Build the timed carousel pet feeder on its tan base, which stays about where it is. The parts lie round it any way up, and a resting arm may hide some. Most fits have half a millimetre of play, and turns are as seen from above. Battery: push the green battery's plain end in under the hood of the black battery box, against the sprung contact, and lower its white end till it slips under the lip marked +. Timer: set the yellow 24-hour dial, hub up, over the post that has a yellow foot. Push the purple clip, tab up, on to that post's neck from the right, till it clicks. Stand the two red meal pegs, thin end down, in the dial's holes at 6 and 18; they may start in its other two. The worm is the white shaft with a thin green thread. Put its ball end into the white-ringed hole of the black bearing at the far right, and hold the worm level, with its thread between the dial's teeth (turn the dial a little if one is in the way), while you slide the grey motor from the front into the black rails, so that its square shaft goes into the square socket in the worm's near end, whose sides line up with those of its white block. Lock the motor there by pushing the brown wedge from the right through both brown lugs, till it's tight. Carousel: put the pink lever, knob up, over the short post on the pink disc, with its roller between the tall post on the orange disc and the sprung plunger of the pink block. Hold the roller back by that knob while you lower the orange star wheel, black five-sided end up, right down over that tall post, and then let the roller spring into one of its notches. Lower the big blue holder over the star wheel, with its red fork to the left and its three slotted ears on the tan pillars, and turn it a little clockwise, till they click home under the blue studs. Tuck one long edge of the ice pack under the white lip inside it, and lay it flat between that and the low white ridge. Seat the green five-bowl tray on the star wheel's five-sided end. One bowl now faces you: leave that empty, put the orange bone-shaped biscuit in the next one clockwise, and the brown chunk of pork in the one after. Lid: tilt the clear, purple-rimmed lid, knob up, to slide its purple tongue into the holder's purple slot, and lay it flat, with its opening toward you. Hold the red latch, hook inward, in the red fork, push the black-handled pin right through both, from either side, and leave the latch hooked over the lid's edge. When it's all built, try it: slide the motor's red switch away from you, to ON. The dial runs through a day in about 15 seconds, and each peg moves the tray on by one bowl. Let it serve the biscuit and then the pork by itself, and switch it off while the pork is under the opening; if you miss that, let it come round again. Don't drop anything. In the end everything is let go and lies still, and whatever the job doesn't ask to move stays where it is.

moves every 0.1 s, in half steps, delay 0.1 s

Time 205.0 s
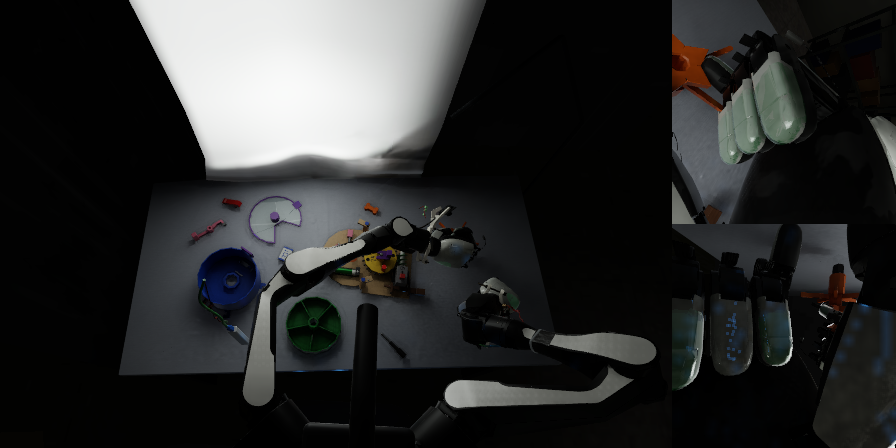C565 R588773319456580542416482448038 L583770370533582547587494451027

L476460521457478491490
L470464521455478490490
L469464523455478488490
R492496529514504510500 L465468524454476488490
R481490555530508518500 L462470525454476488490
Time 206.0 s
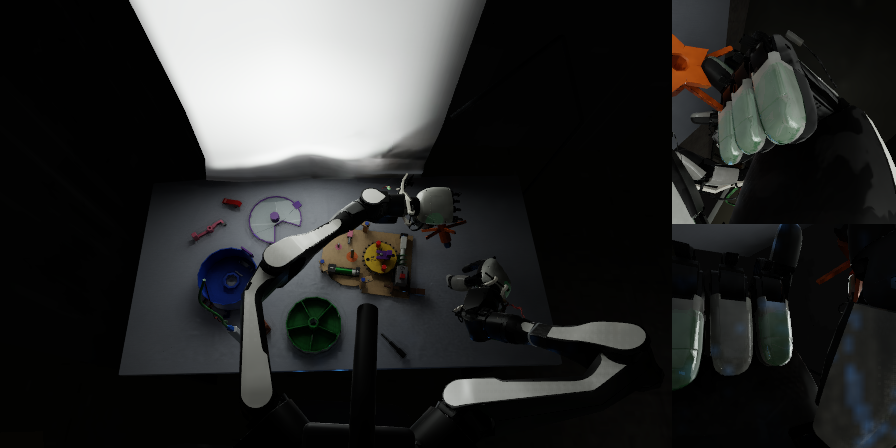C565 R579766345444532576417479448040 L569759377542589483591459511027

R478488585539500533506 L457472528458478487490
R486494562527500524505 L465476524466482489490
R490498547520500518505 L470480521471484490490
R493500525510498509505 L484488514485490494490
R498506508502498501505 L492494506
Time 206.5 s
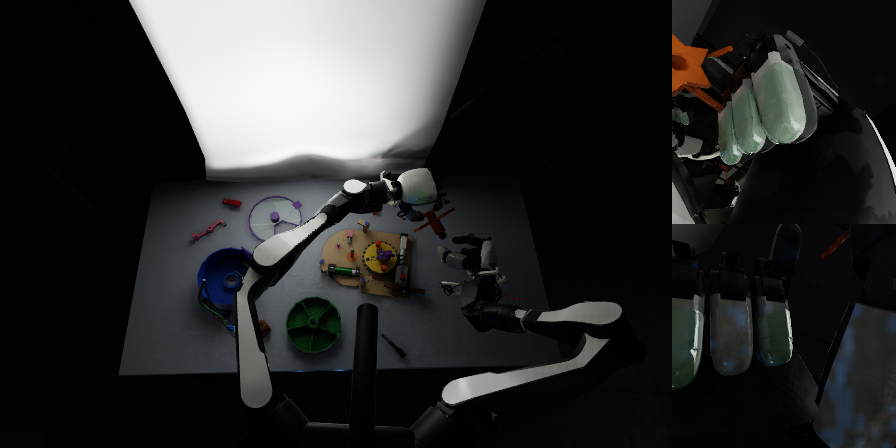C565 R575762360440501580422475442041 L561754381552578466584459535027

R502502501500500500505 L498496501
R502502501500500500505 L500496500
R504500501500500500505 L500496500
R504500501500500500505 L500496500
R503500503501500498505 L500496500
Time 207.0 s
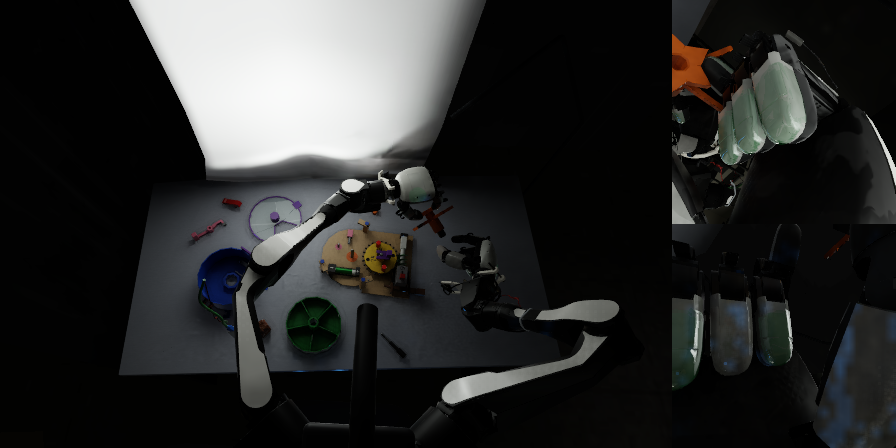C565 R575763360440501580422474442041 L561755381552578466584459535027

R503500503501500498505 L500496500
R503500503500502500505 L500496500
R501500502500502500505 L500496500
R501500502500500500505 L500496500
R501498502500500500505
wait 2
R489492518507502489500
R479488532511506480500
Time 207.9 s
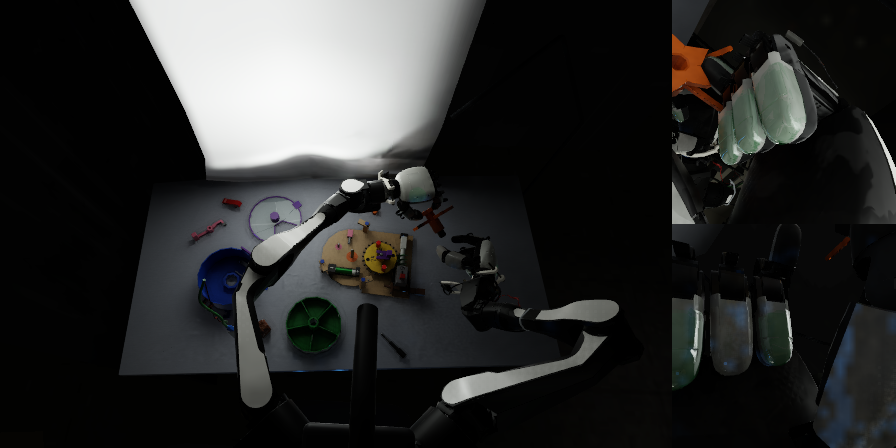C565 R575763360441504581421478443041 L561754381553578466584459535027

R473486532512506487500
R470490527507502496500
R479492525505502497500
R483490525505502497500
R487492519505502497500
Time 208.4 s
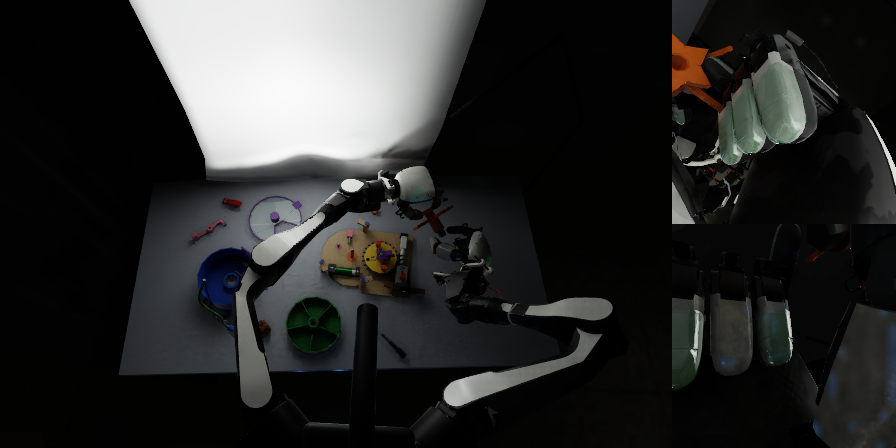C565 R571761366443504582418488444041 L561754381553578466584459535027

R490494516
R490496514
R492496514
R492494516
R495494513
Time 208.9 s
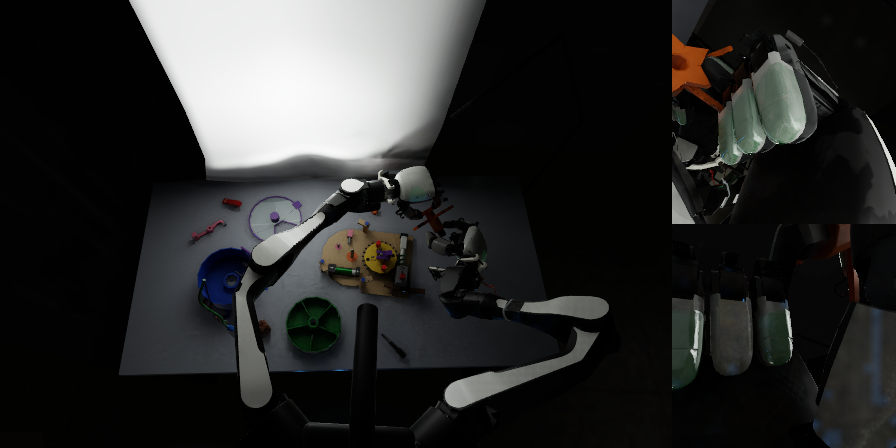C565 R568760370444503583418490444041 L561754381553578466584459535027

R496496507499500502489
R499498504500500500489
R499500502500500500493
hold
hold
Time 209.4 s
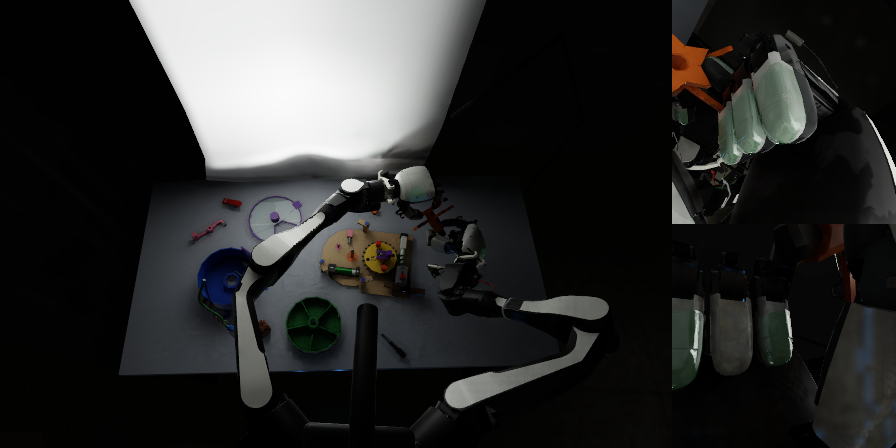C565 R568759370444503582418489444036 L561754381553578466584459535027

hold
hold
R501498502500500500490
R501498502500500500490
R502500501500502500492
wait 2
